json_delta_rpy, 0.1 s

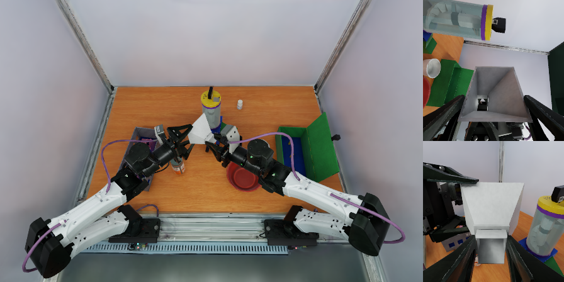R 235 -1 297, 58 80 -11, 81 -59 -3, 33. L 247 72 313, 68 -74 0, 9 9 99, 72. Camera -160 -12 966, 51 2 -86, 1 -100 -1

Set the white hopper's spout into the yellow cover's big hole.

{"right": {"grip": 0.33}, "left": {"grip": 0.71}}
